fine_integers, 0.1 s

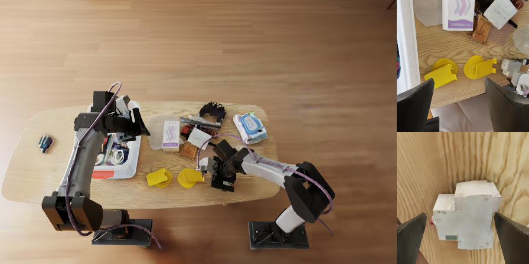R 206 -100 28, 2 32 -95, 99 -11 -2, 85. L 308 242 237, 49 -36 -80, 7 -89 44, 64. Camera -129 11 961, 53 1 -85, 2 -100 0
20599,-9999,2835,-21574,-19246,-3425,8502,30796,24222,23670,26200,2485,6611,6425

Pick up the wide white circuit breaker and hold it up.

20788,-9942,2943,-21617,-19247,-3506,8574,29989,22749,24293,25473,2715,6721,6376
